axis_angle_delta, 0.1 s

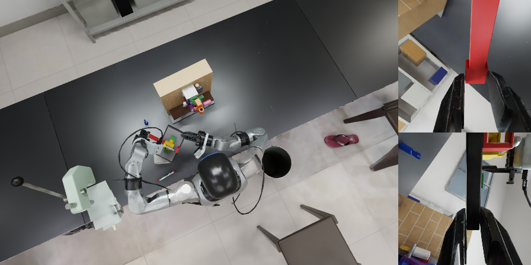R 244 52 186, 61 79 1, -43 33 84, 12. L 319 212 196, 61 -14 -78, -49 71 -51, 21. Camera 17 69 1189, 20 -8 -98, -41 -91 -1

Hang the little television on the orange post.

right position: 0.0 -0.1 0.5; rotation: 0.77 -0.64 0.05 1.5; gripper: 0.0
left position: -0.4 -0.6 -0.1; rotation: -0.87 0.18 -0.46 0.6; gripper: 1.0
